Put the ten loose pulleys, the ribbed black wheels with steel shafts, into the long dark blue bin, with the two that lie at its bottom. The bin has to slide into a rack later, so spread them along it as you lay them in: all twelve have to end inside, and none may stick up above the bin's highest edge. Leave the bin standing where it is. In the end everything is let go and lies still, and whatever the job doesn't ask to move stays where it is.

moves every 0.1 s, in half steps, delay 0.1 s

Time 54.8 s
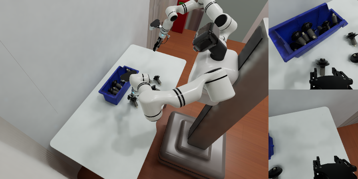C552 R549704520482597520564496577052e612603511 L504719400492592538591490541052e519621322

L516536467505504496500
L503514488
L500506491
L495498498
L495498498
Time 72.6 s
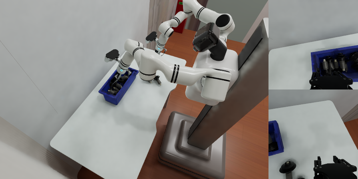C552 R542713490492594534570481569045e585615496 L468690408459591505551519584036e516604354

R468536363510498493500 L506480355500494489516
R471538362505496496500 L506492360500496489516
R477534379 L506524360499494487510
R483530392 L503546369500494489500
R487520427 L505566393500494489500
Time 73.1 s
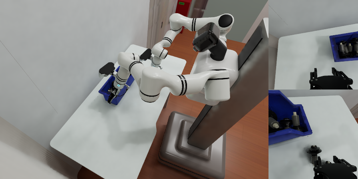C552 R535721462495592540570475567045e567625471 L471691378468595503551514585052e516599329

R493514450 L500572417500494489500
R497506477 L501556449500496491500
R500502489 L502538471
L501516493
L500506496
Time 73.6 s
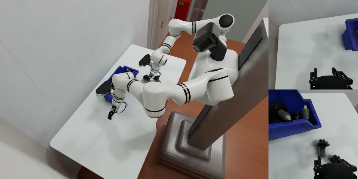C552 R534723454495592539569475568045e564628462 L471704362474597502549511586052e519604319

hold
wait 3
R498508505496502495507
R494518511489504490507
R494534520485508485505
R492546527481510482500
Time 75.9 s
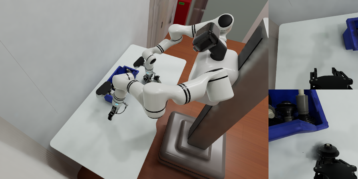C552 R532738462507596528569475568029e567635462 L471704362474597502549511586052e519604318

hold
hold
hold
hold
R500482500
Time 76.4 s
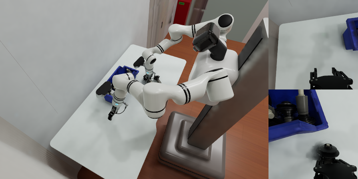C552 R532738462507596528569475568029e567634462 L471704362474597502549511586052e519604318

R497466499
R484428503
R472400501
R448388506486490513490
R432390504469480525490
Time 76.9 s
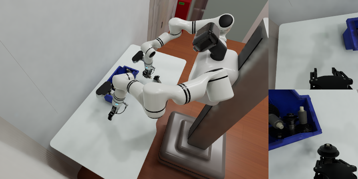C552 R527720460504597523566480572029e567625470 L471704362474597502549511586052e519604318

R418396517466478532490
R413406521467478534490
R402434515465478535490
R389460516466480537490
R396492513471484533490
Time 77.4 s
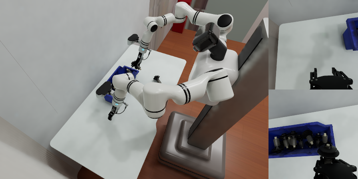C552 R502700462471595489545523587029e574618488 L471704362474597502549511586052e519604318

R407512508473486527490
R442520497479490518490
R465516491485498511490
R484508489492498506490
R495502493
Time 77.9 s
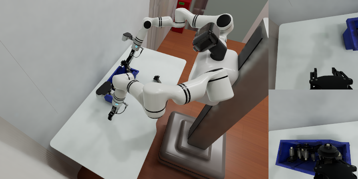C552 R488702464459587474532541585028e576624487 L471704362474597502549511586052e519604318

R499498492
R497496493
R498498495
R498498495
R498498496
R498498496
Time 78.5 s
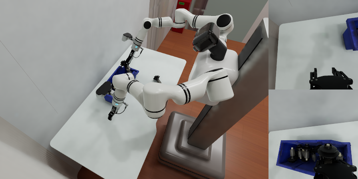C552 R487702464458587473532542585028e575625487 L471704362474597502549511586052e519604318

hold
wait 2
R503520501512494497490
R505542502522488495490
R505560496517490495490
R500568496509494496490
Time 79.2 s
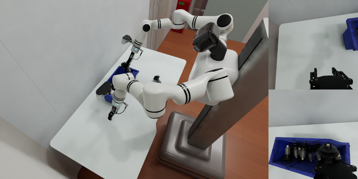C552 R488708464461590479529534590028e574626484 L471704362474597502549511586052e519604318

R504562498
R504550494
R500532496
R501522497
R499508498500500500514
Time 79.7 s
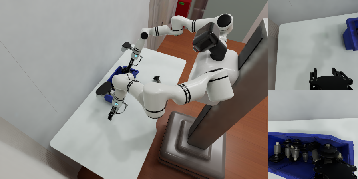C552 R488721464463591481528531591028e571631477 L471704362474597502549511586052e519604318

R501502497500500500509
R499500498500500500506
R502502504
hold
hold
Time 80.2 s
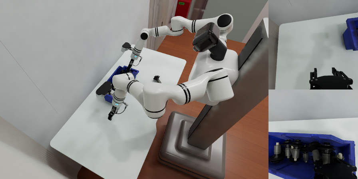C552 R488721464463591480528531591037e571631476 L471704362474597502549511586052e519604318

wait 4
R504486505507488501500
R507470510513478501500
R506432515524452500500
R506402515533430501500
R530402500534422502516
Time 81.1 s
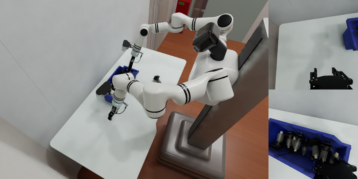C552 R491709465470594484493515599037e571625481 L471704362474597502549511586052e519604318

R567422492533420501516
R600460497531416497510
R608486502531416495500
R615508497529416491500
R610518493527416492500
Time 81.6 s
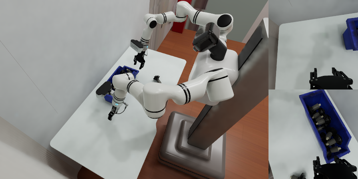C552 R512700462481598491429492570052e576616491 L471704362474597502549511586052e519604318

R607534490522416490500
R604544487518416487500
R598558485516414486500
R590568482515412485500
R578566479511422484500
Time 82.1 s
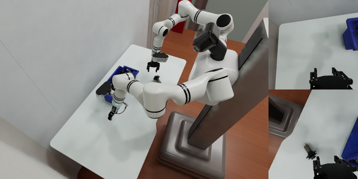C552 R541713459496600502401497485052e580618494 L471704362474597502549511586052e519604318

R567556474505432487500
R547540482503454492500
R529526487501474493500
R510510493501488497500
R503502497
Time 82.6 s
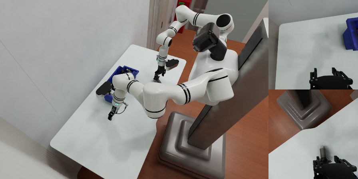C552 R552722455503600506414505450052e579622492 L471704362474597502549511586052e519604318

hold
hold
hold
R502516499
R502534499
R502552504
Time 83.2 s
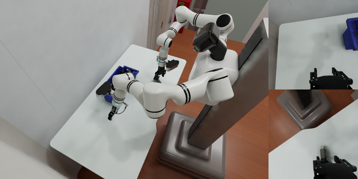C552 R552725455502600506414505449052e579624491 L471704362474597502549511586052e519604318

R501562506
R501556506
R500544504
R500528504
R500518504
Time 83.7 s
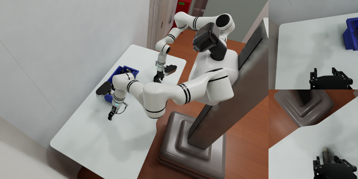C552 R552737457502600506414505449052e580631490 L471704362474597502549511586052e519604318

R501510502497500499460
R502504499497500499460
R502500499500502500462
R500500500500502500474
R500500500500500500474
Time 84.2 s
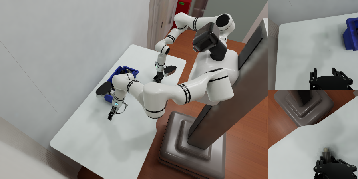C552 R552738458503600505414505449027e581632490 L471704362474597502549511586052e519604318

R500500500500500500474
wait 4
R498482501502514504490
R498464501501526508490
R478428501502550519490
R461400502502574525490
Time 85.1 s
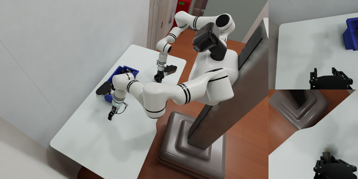C552 R551731457498600506404500472027e581628491 L471704362474597502549511586052e519604318

R434394499500580529490
R418402497498584529490
R404410490494584531490
R399416485490582533490
R392426482486582532490
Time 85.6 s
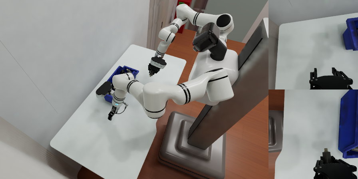C552 R530706454477597511419475552027e577621490 L471704362474597502549511586052e519604318

R388434480481580532490
R383454478476580535490
R378472476474578536490
R376490472470576535490
R374500466466576537490
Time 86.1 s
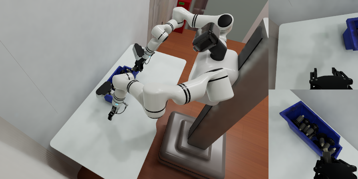C552 R498695450457589515490479597027e569622478 L471704362474597502549511586052e519604318

R390510470468566532490
R404512470471554528490
R435510476478536519490
R460506483486520513490
R481502491494508507490
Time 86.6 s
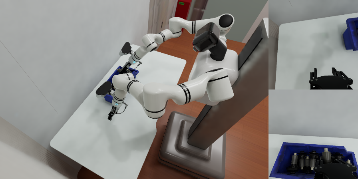C552 R478698446446582517536504593027e565627465 L471704362474597502549511586052e519604318

R493500494
R497498497
R497496499
R497496499
R497496499
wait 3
R500516500498504496490
R500532500495508493490
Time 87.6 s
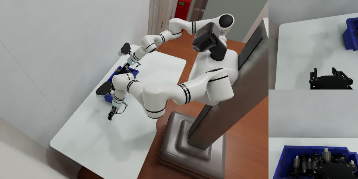C552 R476698446445582518538506592027e565628462 L471704362474597502549511586052e519604318

R504556494494506492490
R503570492495506493490
R505568491498504495490
R504560489
R503548492
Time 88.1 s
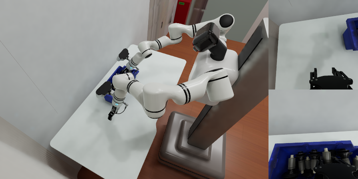C552 R476713446450585518543507590027e565632454 L471704362474597502549511586052e519604318

R505540496
R503528497
R503518497
R500508496500500500514
R501504497500500500510
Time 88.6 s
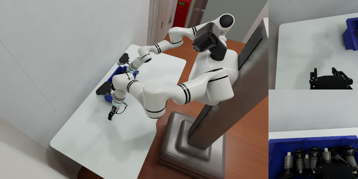C552 R476719446450585518543507590028e565634451 L471704362474597502549511586052e519604318

R503502497500498500508
R504504498
R502504505
R502504505
R504504500
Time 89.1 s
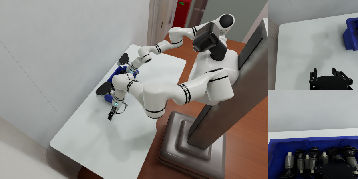C552 R476719445449585517542507590036e565634451 L471704362474597502549511586052e519604318

R504504500
R504504500
hold
hold
R510484507
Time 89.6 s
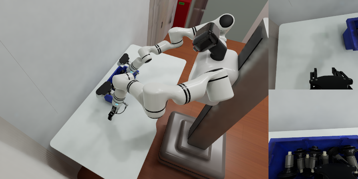C552 R476719445450585517542507590036e566634454 L471704362474597502549511586052e519604318

R516466511
R541450548501502497500
R567444577500502496500
R586454611501506487500
R592464619502506479500
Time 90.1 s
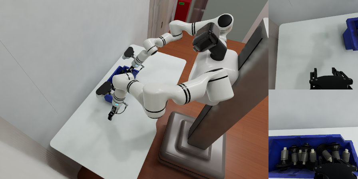C552 R491709457456588518543504590036e570632472 L471704362474597502549511586052e519604318

R591466613501506478500
R592468610499506478500
R594474609499506478516
R595480611501508478516
R594488609499506483509
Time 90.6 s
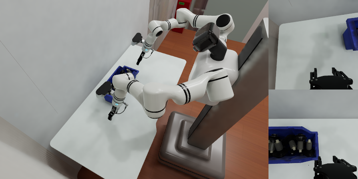C552 R514704481475595519546494589046e581626493 L471704362474597502549511586052e519604318

R594492609500504489500
R599498614500504496500
R597500610
R589502603
R578502592
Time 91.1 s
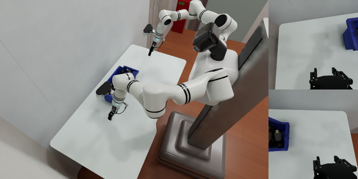C552 R539704508483597519546491588051e603621508 L471704362474597502549511586052e519604318

R551500565e564496515
R531500541e540500506
R512500517
R500496504
R493494499
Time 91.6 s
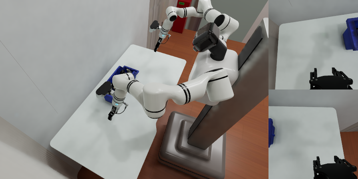C552 R550704520484597519547491588051e616620511 L471704362474597502549511586052e519604318

R493496499
R493496499
R493496499
R494496501
R496498500
hold
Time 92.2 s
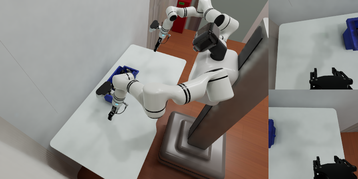C552 R549704520483597519547491588051e616620511 L471704362474597502549511586052e519604318

hold
hold
hold
hold
hold
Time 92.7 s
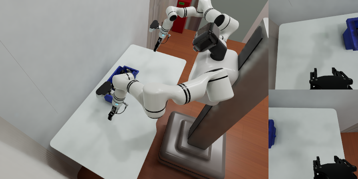C552 R549704519483597519547491588051e616620511 L471704362474597502549511586052e519604318

hold
hold
hold
hold
hold
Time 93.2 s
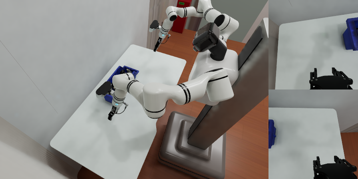C552 R549704519483597519547491588051e616620511 L471704362474597502549511586052e519604318

done
